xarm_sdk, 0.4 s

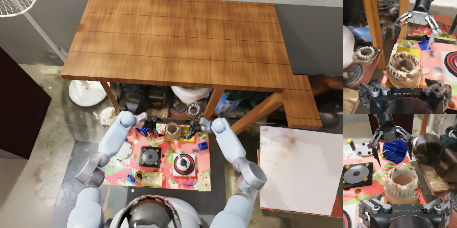R 583 -91 114, 14 73 -67, 98 -18 0, 103. L 585 22 113, 13 -73 -67, -98 -18 1, 103. Camera 75 -31 1362, 45 1 -89, 6 -100 2
right.set_servo_cartesian([582.9, -91.0, 113.8, -179.9, -48.0, 79.4])
right.set_gripper_position(844)
left.set_servo_cartesian([585.4, 21.8, 112.8, 179.4, -47.7, -79.3])
left.set_gripper_position(850)

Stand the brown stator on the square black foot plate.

right.set_servo_cartesian([588.5, -74.5, 98.3, -180.6, -43.4, 85.0])
right.set_gripper_position(850)
left.set_servo_cartesian([587.3, 7.6, 94.7, 179.9, -42.9, -83.8])
